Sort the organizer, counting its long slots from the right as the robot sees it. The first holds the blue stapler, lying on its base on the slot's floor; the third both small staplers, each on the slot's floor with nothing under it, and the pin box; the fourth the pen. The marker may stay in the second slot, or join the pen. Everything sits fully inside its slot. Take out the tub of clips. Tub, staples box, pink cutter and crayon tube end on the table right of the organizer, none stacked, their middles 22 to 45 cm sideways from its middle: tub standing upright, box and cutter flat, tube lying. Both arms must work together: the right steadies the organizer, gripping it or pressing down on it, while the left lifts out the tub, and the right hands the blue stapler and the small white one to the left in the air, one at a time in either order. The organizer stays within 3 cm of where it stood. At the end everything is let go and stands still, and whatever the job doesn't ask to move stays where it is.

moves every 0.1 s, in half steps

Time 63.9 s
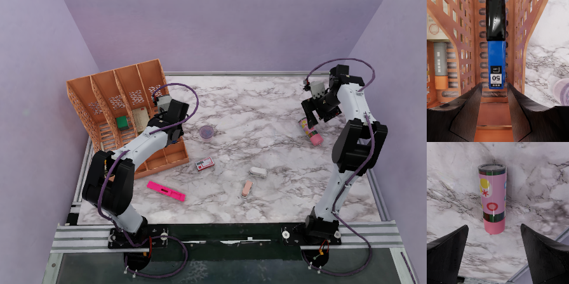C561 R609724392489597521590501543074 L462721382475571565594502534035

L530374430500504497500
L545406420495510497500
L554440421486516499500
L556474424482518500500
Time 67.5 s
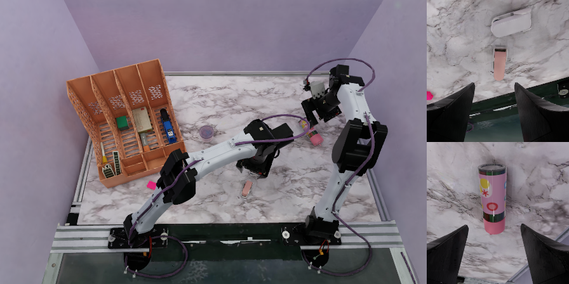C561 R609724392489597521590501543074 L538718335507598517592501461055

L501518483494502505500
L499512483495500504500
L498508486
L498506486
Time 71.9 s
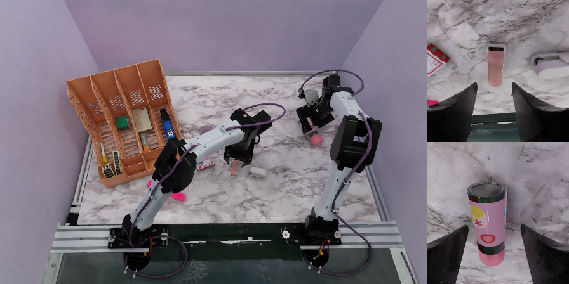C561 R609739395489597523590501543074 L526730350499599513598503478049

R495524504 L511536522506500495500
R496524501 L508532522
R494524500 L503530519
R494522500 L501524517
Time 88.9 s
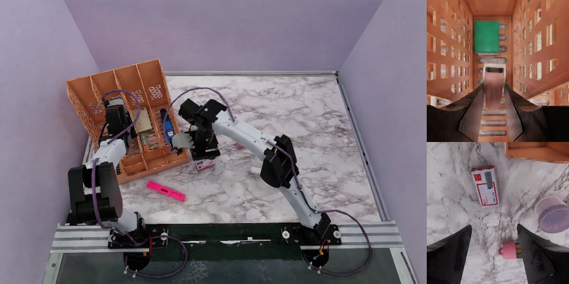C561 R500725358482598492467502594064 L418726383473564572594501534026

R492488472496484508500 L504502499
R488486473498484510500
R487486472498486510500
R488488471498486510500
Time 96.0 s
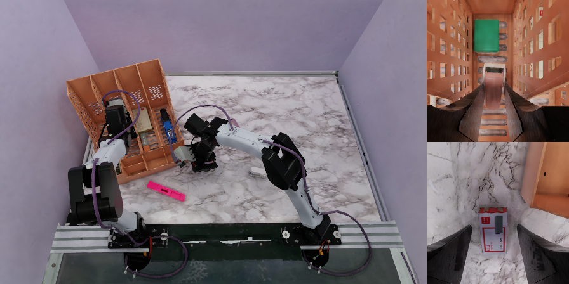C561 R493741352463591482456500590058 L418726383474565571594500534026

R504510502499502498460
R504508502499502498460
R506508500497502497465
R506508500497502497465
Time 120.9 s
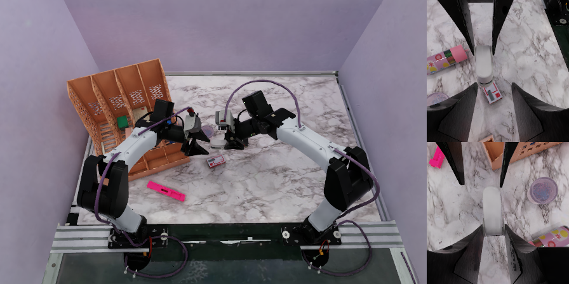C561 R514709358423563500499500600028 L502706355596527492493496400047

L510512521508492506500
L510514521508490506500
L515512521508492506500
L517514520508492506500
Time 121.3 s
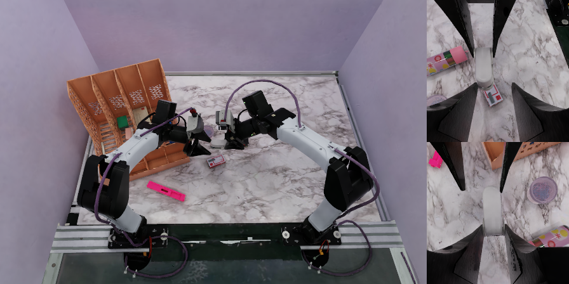C561 R514709359423563500500500600028 L504707355596528493494496400047

L513512518507492505500
R496500495 L510510515507494505500
R496498495 L507510515507494502500
R496498498 L506508513508496504500
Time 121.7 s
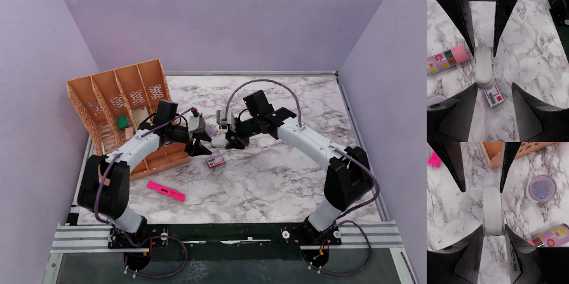C561 R515709359423563500500500600028 L505707356596529494495496400047

R496498498 L506506513508496504500
R496498498 L506504513508496504500
R496498498 L506504513508496504500
R497498497 L506504513508496504500
R497500497 L506504513508496504500
R496498498 L506504513508496504500
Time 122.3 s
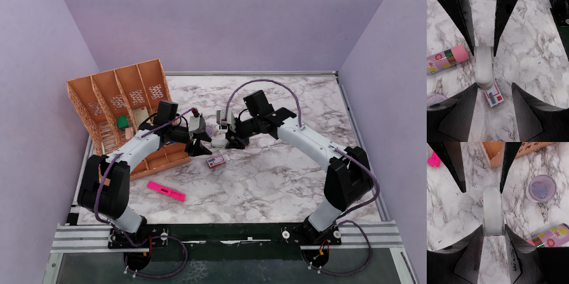C561 R515709359423564500501500600028 L505708356595530495496496400047

R497498497 L506504513507498502500
R496498495 L505502512508498501500
R495498494 L503500510507498499500
R495498494 L502500509
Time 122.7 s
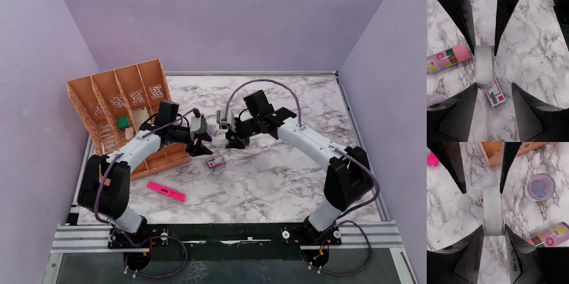C561 R515709360423564501501500600028 L505708357595531496497497400047

R495498494 L502498509
R494496492 L499496508
R495498494 L498498507
R495498494 L494500508
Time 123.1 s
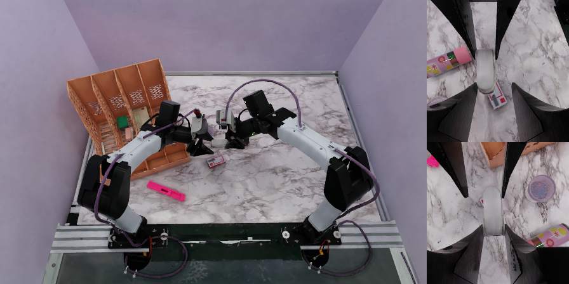C561 R514709359423564501500500600028 L506708357595530496496500400047

R497498497 L492500506
R497500497 L492502506
R499500496 L492502506
L492502506
R499500496 L492502506
R499500496 L492502506
R499500496 L492502506
L494502505
L495502504
L497502503
L497502503
L497502503
L497502503
L497502503
L497502503
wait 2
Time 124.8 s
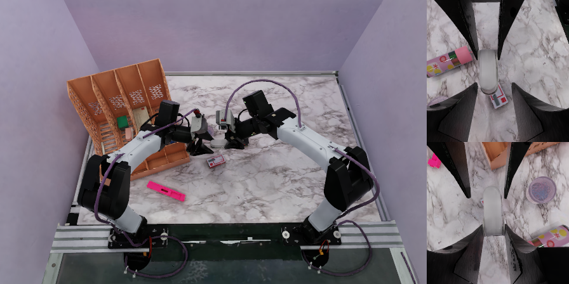C561 R514708359422563500500500600028 L506708357595530497496500400047

hold
hold
L500502500498500501460
L500502500498500501460
L500500500498500501463
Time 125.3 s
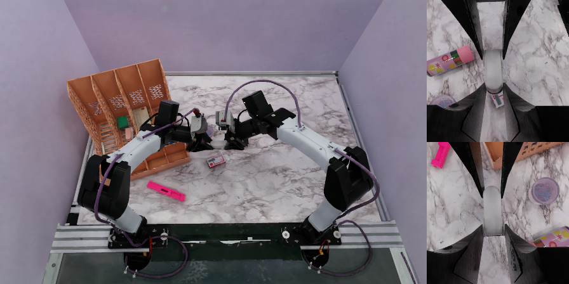C561 R514709358422563499499501600028 L506708358595530498497501400022

R504500507 L500500494497502500479
R502500506 L500500494497502500479
R502500506 L500500494497502500479
R502500506 L500500494
R502500506 L502500493
R502500506 L502500493
R502500506 L500500494
R502500506 L500500494
R502500506 L500500494
R501500504503502500522 L500500494
R501500504501502502522 L500500494
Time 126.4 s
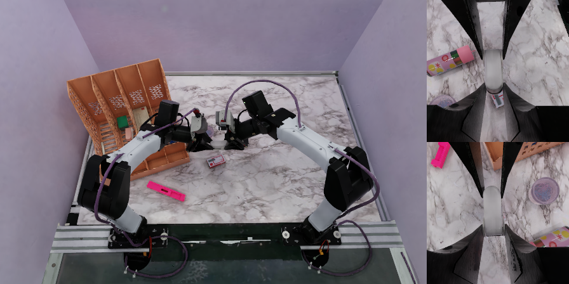C561 R514708358422563499499500600037 L506708358595530498497500400022

R501500504501502502521 L502500493
R504504499 L503498497
R506506495 L504496502
R506508492 L503496503
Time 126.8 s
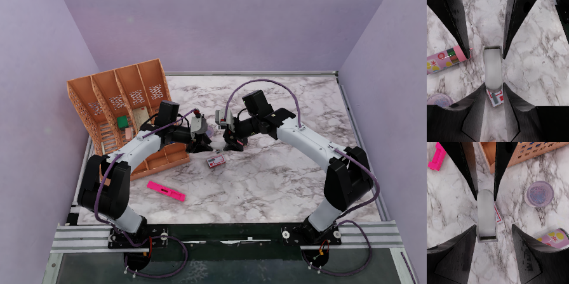C561 R513708359421562500499498600049 L505709357595531497497498400022

R506508492 L503494503
R506508492 L503494503
R506508492 L504494502
R530488493 L504494502
R553470492 L504494502
R558468491 L503494503
R569450489497502497500 L503494503
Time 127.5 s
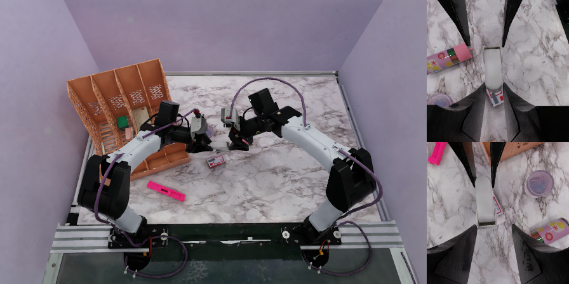C561 R519707360422563501502500600049 L505709357595531497497498400022

R569440486502504499500 L503494503
R565440482 L504494502
R569450476499514498500 L481474503502500499490
R568460472496526495500 L459454503502498499490
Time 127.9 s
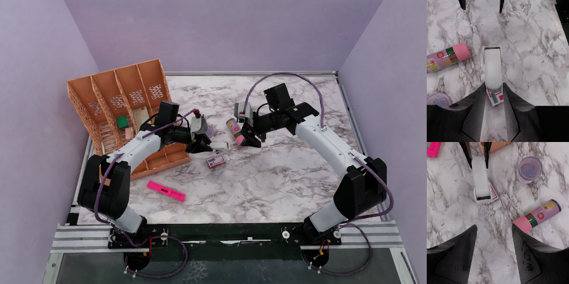C561 R529699360423563508508498600049 L504709357595532497498497400022

R551476473495522497500 L461452504
R555494472491532492505 L452448501501486502490
R559508477488540492505 L448454491497478505490
R569518479487550490507 L441462489492466509490
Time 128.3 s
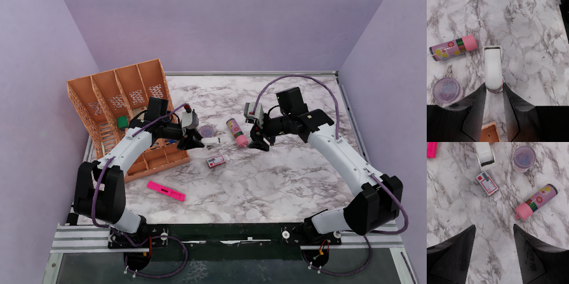C561 R536697356426565518522498598054 L496703358594534504506497400022

R572508484491554492500 L434478496488456513490
R569498492495556494505 L432500497482448515490
R567498496496558495500 L435510500479446515490
R567504496496560495500 L434510503479444515490
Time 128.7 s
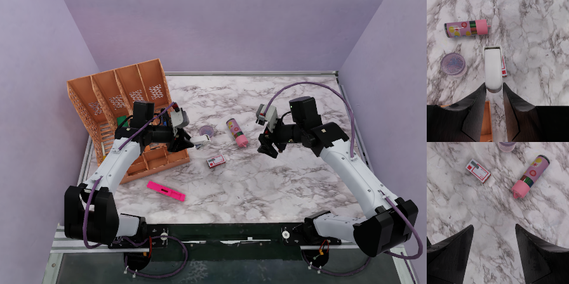C561 R545696354434567534545499589059 L487701357589541522528492404022

R567506496496560495500 L432504510482444515490
R567506496497560497500 L431502511483442514490
R567504499499560498500 L431504508482442513490
R567504499497562500506 L431508505482440513490
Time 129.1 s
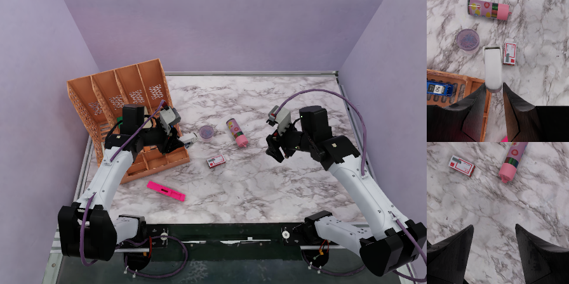C561 R554695351445567550566498575060 L477701358578549540551488415022

R567504499497562500506 L430506507482440513490
R567504499498562501507 L428506508485440513490
R568508497498562501500 L427506509485438513490
R568508497500562503500 L427506509486438512490
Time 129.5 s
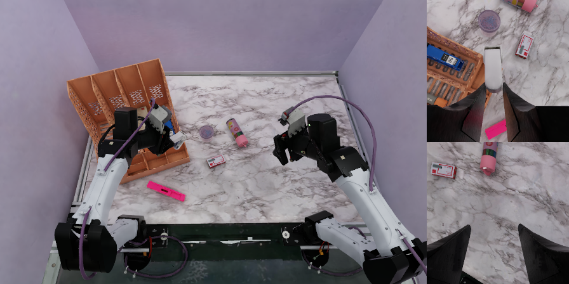C561 R562695350459566563583499555067 L468701358562557554572487432022

R567508496501562502500 L428506508486438512490
R551508499500546500500 L427504509488436510490
R535508502499532498500 L427502509488436510490
R521510503496518498500 L425498511491436511490
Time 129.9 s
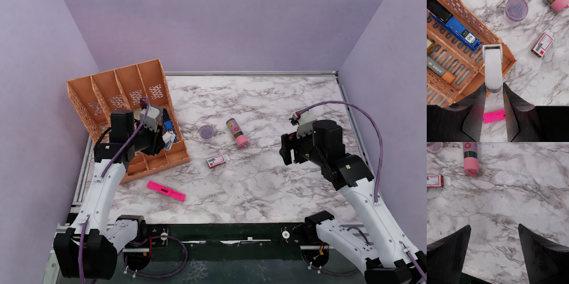C561 R568694349470564571592500539067 L459702357544565563587486453022

R515514503495512497500 L424494512492436512490
R513512503495508497500 L422488513495434512490
R513512503496508495500 L422480516497434513490
R511512501496508495500 L419474518502434512490
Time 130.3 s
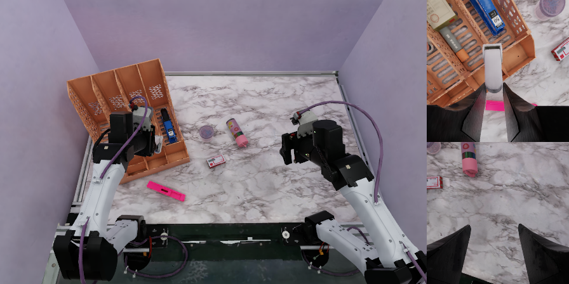C561 R568694349471564571593500537067 L450705356523573565597489478022

R510512502496506495500 L420470520503434510490
R510512502496506495500 L417470520503432513490
R510512502496506495500 L419472518503434513490
R508512501496504495500 L417476523503434513490
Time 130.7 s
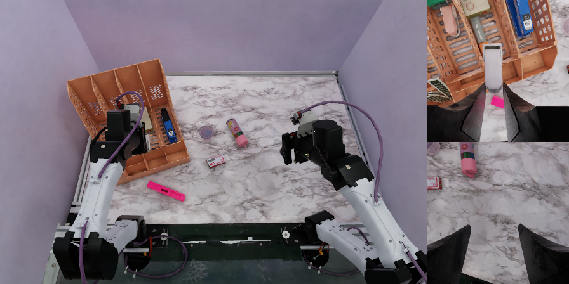C561 R568694349472564572593500536067 L441703356502575566600494504022

R508512501496504495500 L417484523500438513490
R508514501495504497500 L428488524502448512490
R508512501495504497500 L438488526505460509490
R508512501495504497500 L449488530509472508490
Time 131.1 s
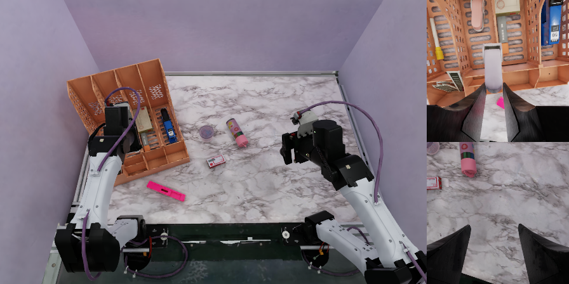C561 R568694349472564572593500536067 L433704357486578561597498524022

R508512501496504495500 L456486532511478507490
R508512501496504495500 L461484535511484507490
R508512501495504497500 L467482538514486507490
R508512501495504497500 L467480541514488507490
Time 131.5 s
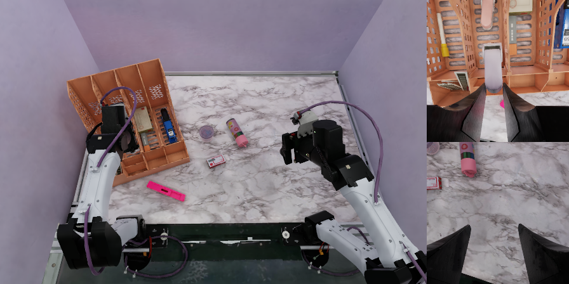C561 R568694349472564572593500536067 L430706357483580558596499529022

R508512501496504495500 L468478543516488507490
R508512501496504495500 L468476545516490507490
R508512501495504497500 L472474542518492509490
R508512501495504497500 L478472539518492509490
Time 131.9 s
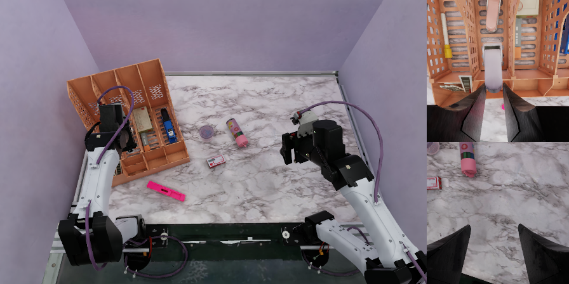C561 R568694349472564572593500536067 L428707358481580557595500531022

R508512501496504495500 L482470538518494509490
R508512501496504495500 L483470535516494507490
R508512501495504497500 L483470535516494507490
R508512501495504497500 L484470534516494507490
R508512501495504497500 L484472534516494507490
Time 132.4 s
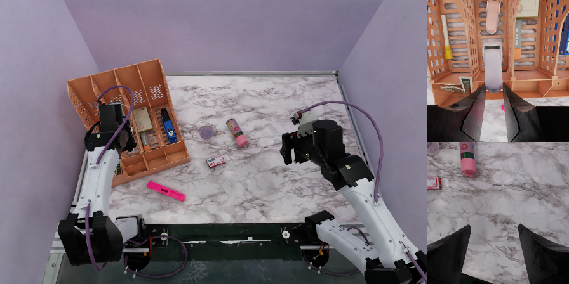C561 R568694349472564572593500536067 L427707358481580558595499531022

R508512501496504495500 L483472533516494507490
R508512501496504495500 L483472533516494507490
R508512501495504497500 L483472533516494507490
R508512501495504497500 L484472534516494507490
R507512502496504495500 L484472534516494507490
R506512500496504495500 L484474531516494507490
R506512500496504495500 L485478526514494507490
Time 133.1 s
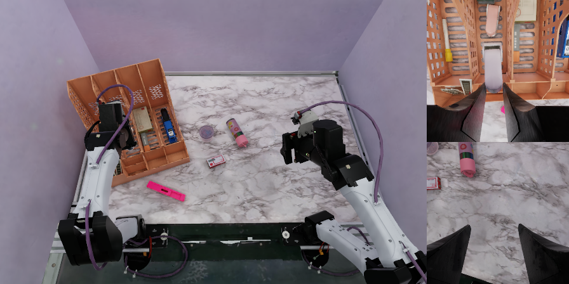C561 R569694350473564572593500536067 L427706360481578559595499532022

R506512500495504497500 L487480524511494507490
R506512500496504498500 L485482523511494507490
R506512500 L485482523511494507490
R504512499 L485480523511496507490
R504512499 L485480523511494507490
R504512499 L487480522511496507490
R504512499 L487480522511496507490
R504512499 L487480522511496507490
R504510499 L487480522511496507490
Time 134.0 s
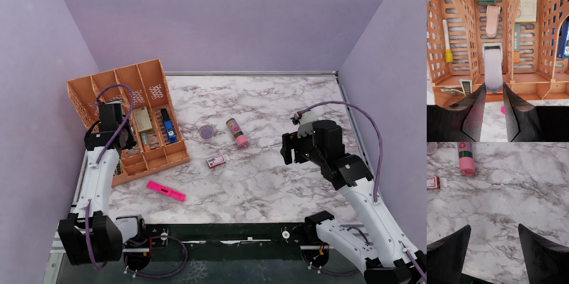C561 R569695349473565571594500535067 L427706360481578560595499532022

R503506500 L485480523511496507490
R504504502 L487482522509496505490
R504504502 L490486516508496504490
R504504502 L493492511505496503490
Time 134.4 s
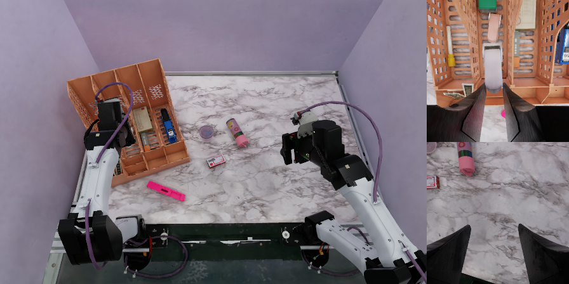C561 R569695349473565571594500535067 L426704362479576562595500533022

R503504500 L494496508
R503504500 L495496507
R503502500 L495496507
L497496505
L497498505
L497496505
L497496505
L497496505
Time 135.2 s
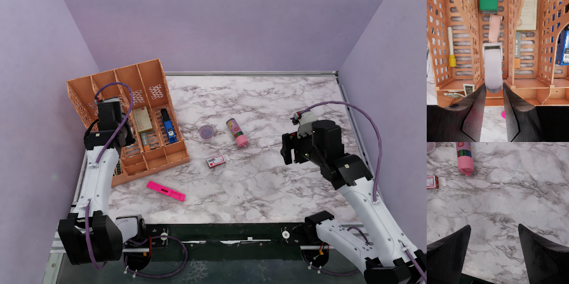C561 R569695349474565571594500535067 L426704362478576562594500533022

L497496505
L497496505
L497498505
L498498504
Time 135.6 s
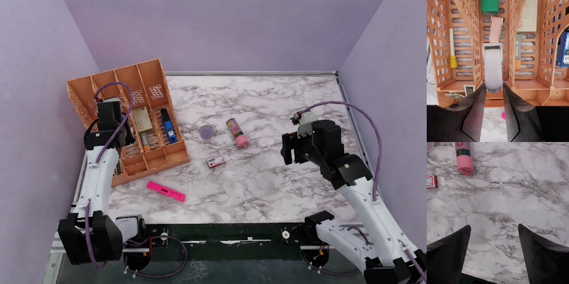C561 R569696349474566571594500534067 L425704362478575562594500533022

hold
hold
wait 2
L505528503495500497490
L508554504488500495490
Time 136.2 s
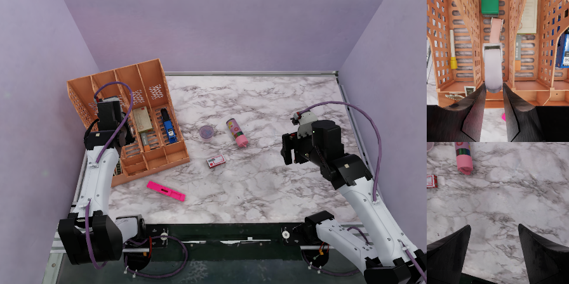C561 R569696349474566571594500534067 L425704363477574563594500534022

L511576504484500493490
L512594498479498491490
L512572493484498493490
L512562495491500495490
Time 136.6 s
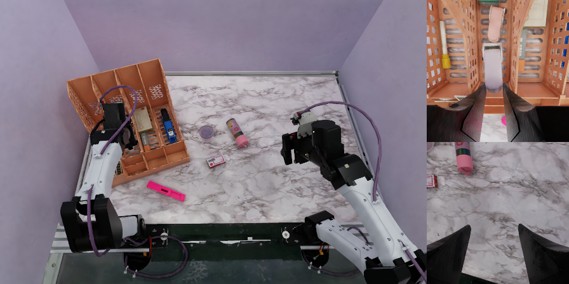C561 R569696349474566571594500534067 L425714364478580556594502535022

L512554498
L512552495
L512554495495500497490
L510546497
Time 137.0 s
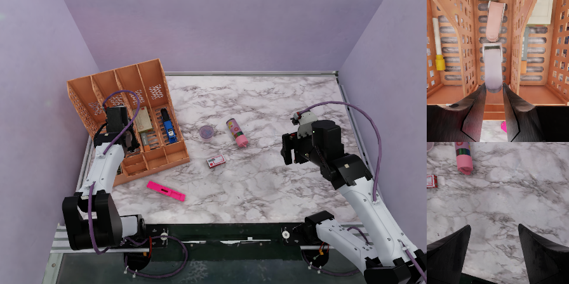C561 R569696349474566571594500534067 L426720364478580556594501535022

L510542499
L509540495
L508538494
L508536494
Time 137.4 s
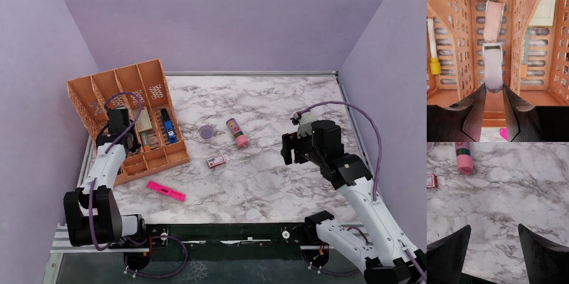C561 R569696349474566571594500534067 L426723365478580556594501535022

L508538494
L506536492
L507532489
L508526488
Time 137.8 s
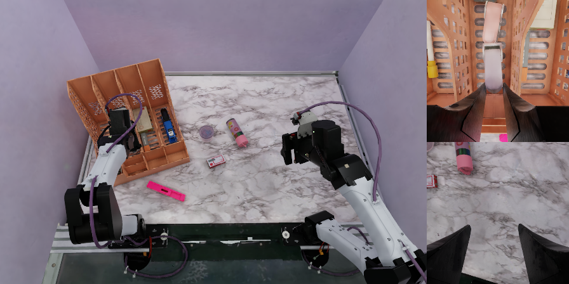C561 R569696349474566571594500534067 L426725366478579557594501535022

L508524485495502497490
L507526484492502496490
L509524482492502496490
L509524482492502496490
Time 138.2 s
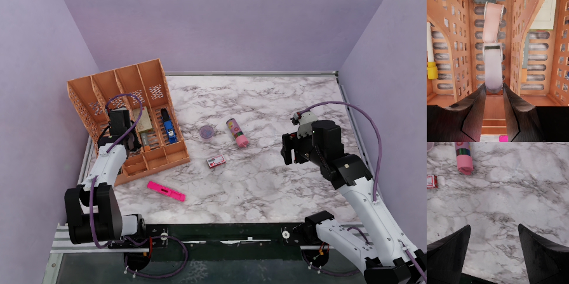C561 R569696349474566571594500534067 L426725367478579558594501535022

L509524482492502496490
L509526482492502496490
L509526482492502496490
L509526482492502496490
L509526482492502496490
L509526482492502496490
L509524479492502496490
L509524479489502496490
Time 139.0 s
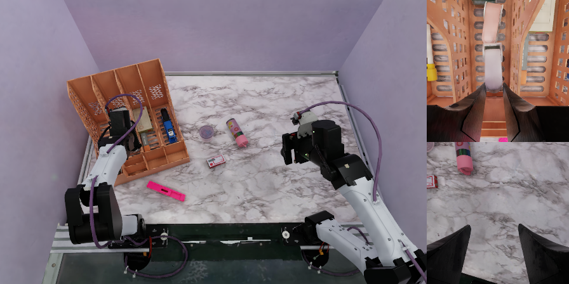C561 R569696349474565571594500534067 L425725367478578559594500535022

L509522477489502496490
L509522477489502496490
L509522477489502496490
L509522477489502496490
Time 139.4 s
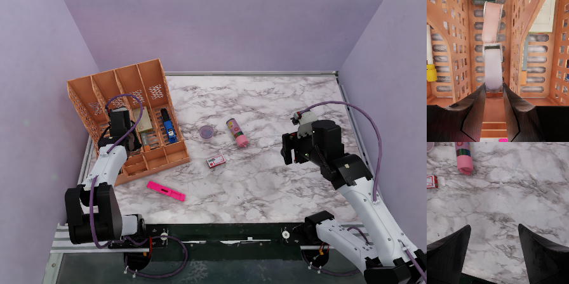C561 R569696349474565571594500534067 L425725367478578559594500535022

L509522477489502496490
L509522477486502496490
L509520477487502497490
L508520475487502497490
L508520475487502497490
L509520477487502497490
L509520477487502497490
L509520477487502497490
L509520477486502496490
L509520477487502497490
L509520477487502497490
L506520476487502497490
L506520476487502497490
L506520476487502497490
L506520476487500497490
L506520476487500497490
L506520476487500497490
L506520476487500497490
L506520476487500497490
L506520476487500497490
L506518479489502496490
L505516481490502498490
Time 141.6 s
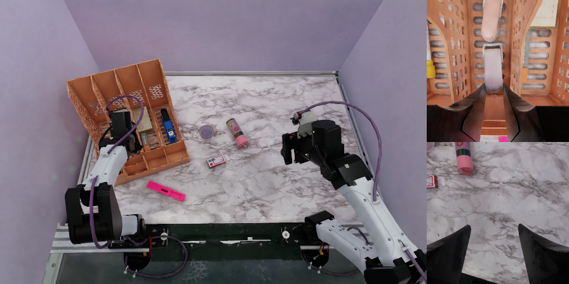C561 R569696349474565571594500534067 L426728364479581554594501535022

L503510487493502498490
L498480520510500499490
L495478519510500499490
L495480519508500501490
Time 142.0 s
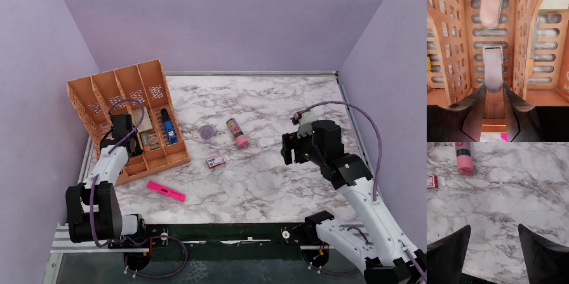C561 R569696349474565571594500534067 L427730362479583551594502535022

L497478521510500499490
L497480521510500499490
L495480519508500501490
L495478519508500501490
L495478519508500501490
L497478521510500499490
L497478521510500499490
L495478519510500499490
L495478519510500499490
L494480524508500501490
L490480529508500501490
L487480534510500499490
L487480534511500501490
L488480536511500501490
L491480536511502501490
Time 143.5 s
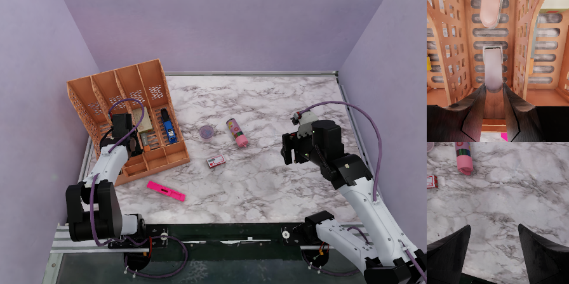C561 R569696349474565571594500534067 L427730362479584551594502535022

L491480536511502501490
L491480536513502500490
L491480536514500501490
L493480535514500501490
L491480536514500501490
L490480535514500501490
L490480535514500501490
L490480535514500501490
L490480535514500501490
L490480535514500501490
L490480535514500501490
L491480536514500501490
L493480535514502501490
L493480535514502501490
L493480535514502501490
L493480535514500501490
L493480535514500501490
L493480535514500501490
L493480535514502501490
L493480535514502501490
L493480535514502501490
L493480535514500501490
L493480535514500501490
L493480535514502501490
L493480535514502501490
L493480535514502501490
L493480535514500501490
L493480535514500501490
L493480535514502501490
L493480535514502501490
L493478535514502501490
L493478535514500501490
L493480535514502501490
L493478535514502501490
L493480535514502501490
L493480535514500501490
L493480535514500501490
L493478535514502501490
L493478535514502501490
L496470529514502501490
L499462524514500501490
L498462528514500501490
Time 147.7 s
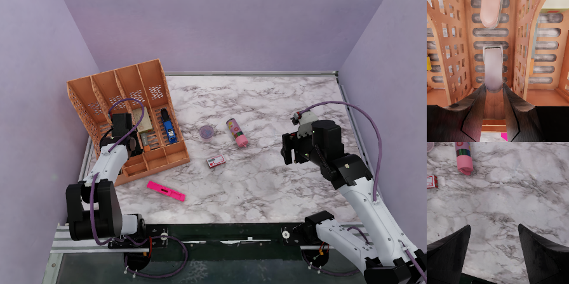C561 R569696349474565571594500534067 L427730362479584550594502535022

L494460536514500501490
L491460536514500501490
L492466538514500501490
L491474539517500501490
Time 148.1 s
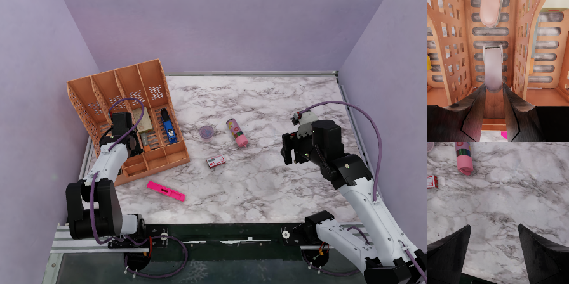C561 R569696349474565571594500534067 L427730362480585549594503535022

L492474540517500501490
L491474539517500501490
L494472539517500501490
L492472538517500501490
L492474538517500501490
L492474538517500501490
L492474538517500501490
L492474538517500501490
L492472538517500501490
L492472538517500501490
L494474539517500501490
L495474538517502501490
L495474538517502501490
L495474538517502501490
L495474538517500501490
L495474538517500501490
L495474538517500501490
L495474538517500501490
L500500500500500500490
L500500500
hold
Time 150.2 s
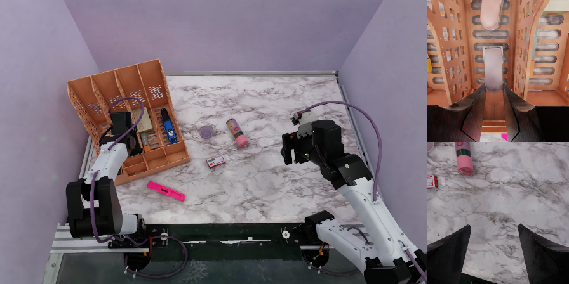C561 R569695349474565571594500534067 L426730363479585549594503535022

L499500496
L499488498504500499490
L498478501510500499490
L498478507510500499490
L499478514510500499490
L497476518510500499490
L497476518510500499490
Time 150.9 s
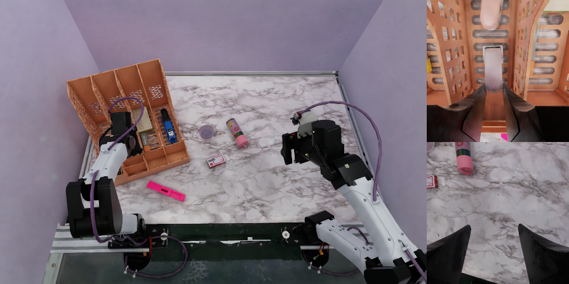C561 R569695349474565571594500534067 L426730363480585549594502535022

L499476517511500501490
L499476517510500502490
L497476515510500502490
L496476517510500502490
L494476515510500502490
L496476517510500502490
L496476517510500502490
L496476517510500502490
L496476517510500502490
L496476517510500502490
L496476517510500502490
L497476515510500502490
